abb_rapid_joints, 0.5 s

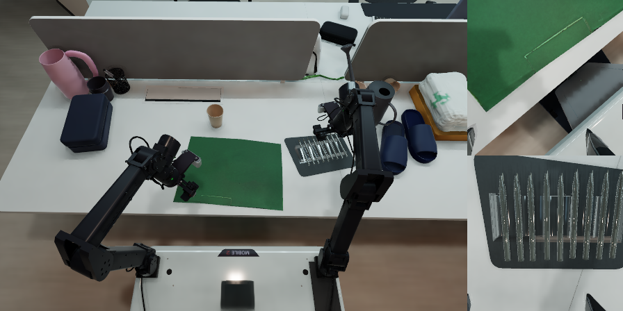R joints -5 116 124 -87 -3 -18, 418 -338 178, 14 4 -99, 22 -98 -1, 80. L joints -22 76 72 -74 13 17, 228 174 166, 7 -28 -96, -64 -75 17, 80. Camera -102 11 958, 49 0 -87, 0 -100 0
T_ROB_R: MoveAbsJ [-5.3,116.0,124.0,-87.5,-3.4,-18.3], vmax, fine, tool0;
T_ROB_R: g_MoveTo 80.0;
T_ROB_L: MoveAbsJ [-22.2,75.8,72.4,-73.8,12.5,16.7], vmax, fine, tool0;
T_ROB_L: g_MoveTo 80.1;

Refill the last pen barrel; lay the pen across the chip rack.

Stop;
